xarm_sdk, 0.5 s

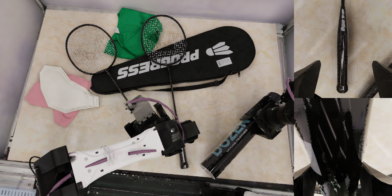R 274 -371 67, 10 -1 -100, -69 -72 -6, 63. L 221 7 95, 42 35 -84, 67 -74 2, 86. Camera 149 3 776, 25 3 -97, 10 -99 -1
right.set_servo_cartesian([274.3, -371.4, 66.7, -176.6, -4.6, -44.0])
right.set_gripper_position(617)
left.set_servo_cartesian([220.6, 7.1, 94.5, 178.5, -33.0, 43.0])
left.set_gripper_position(845)

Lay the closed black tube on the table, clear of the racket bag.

right.set_servo_cartesian([269.5, -383.5, 29.5, -180.0, -4.3, -44.4])
right.set_gripper_position(219)
left.set_servo_cartesian([218.2, 15.8, 91.3, 180.9, -34.3, 41.8])
left.set_gripper_position(850)
